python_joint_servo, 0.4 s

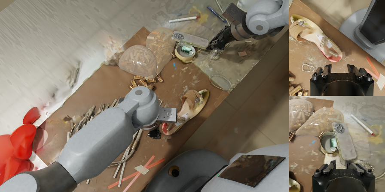R joints 50 28 -132 107 105 -19 13, 427 -362 92, 35 10 -93, 31 -95 2, 25. L joints -2 -58 73 -105 -3 31 60, 292 -2 68, -15 -18 -97, -72 69 -2, 45. Camera 187 157 1018, 24 -19 -95, -62 -78 0
right.servo_j([0.880, 0.481, -2.310, 1.870, 1.834, -0.326, 0.228])
right.gripper.move(0.025)
left.servo_j([-0.031, -1.018, 1.272, -1.838, -0.056, 0.540, 1.055])
left.gripper.move(0.045)

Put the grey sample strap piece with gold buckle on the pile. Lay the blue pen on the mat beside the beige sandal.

right.servo_j([0.840, 0.430, -2.292, 1.755, 1.807, -0.287, 0.162])
right.gripper.move(0.026)
left.servo_j([0.080, -0.848, 1.173, -1.927, -0.131, 0.714, 0.927])
left.gripper.move(0.046)
